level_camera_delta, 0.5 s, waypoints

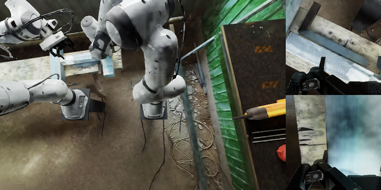R -276 909 451, 1 100 -1, -99 1 -15, 77. L -495 800 390, 22 93 -30, -80 0 -60, 87. Camera 948, 0 99 14, 100 0 0

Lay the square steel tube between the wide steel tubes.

R498518500500500501460 L500500500500500500500
